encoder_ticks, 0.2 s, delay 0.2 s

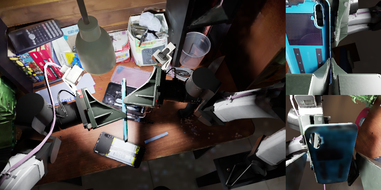R joints 41 93 30 70 -32 73, 224 41 198, 29 95 9, 36 -2 -93, 87. L joints -20 62 24 36 62 -65, 180 69 221, 13 -99 -2, -37 -7 93, 1. Camera -23 57 762, 40 -9 -91, -22 -98 0
2514,3108,2390,2839,1688,2878,87,1823,2759,2320,2454,2757,1306,1

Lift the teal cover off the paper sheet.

2515,3113,2392,2840,1689,2878,64,1823,2759,2320,2453,2756,1306,0
